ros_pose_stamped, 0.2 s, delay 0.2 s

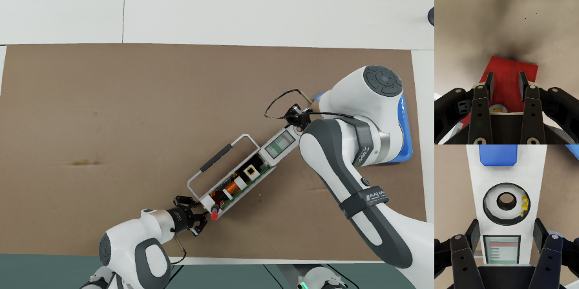R 556 -247 144, -11 12 -99, -75 -66 0, 63. L 313 38 51, 15 -61 -78, 76 58 -30, 37. Camera 440 -9 867, 11 1 -99, 1 -100 0
right_pose: {position: {x: 0.5565, y: -0.2472, z: 0.1438}, orientation: {x: -0.907, y: 0.412, z: 0.075, w: 0.034}}
right_gripper: {position: 0.0633}
left_pose: {position: {x: 0.3127, y: 0.0377, z: 0.0514}, orientation: {x: 0.376, y: 0.864, z: -0.263, w: 0.204}}
left_gripper: {position: 0.0365}

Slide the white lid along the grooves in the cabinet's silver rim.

right_pose: {position: {x: 0.5527, y: -0.2431, z: 0.1444}, orientation: {x: -0.906, y: 0.414, z: 0.075, w: 0.037}}
right_gripper: {position: 0.0234}
left_pose: {position: {x: 0.3127, y: 0.0377, z: 0.0514}, orientation: {x: 0.377, y: 0.864, z: -0.263, w: 0.204}}
